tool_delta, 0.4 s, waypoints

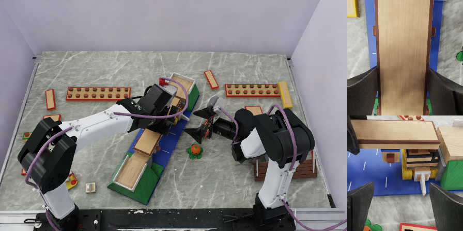R 91 885 521, -89 9 45, 46 1 89, 78. L -28 872 502, 25 81 53, 91 -1 -41, 64. Camera 974, 3 85 52, 100 -3 0

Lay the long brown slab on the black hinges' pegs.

R500500500500500500500 L506497510502503499460
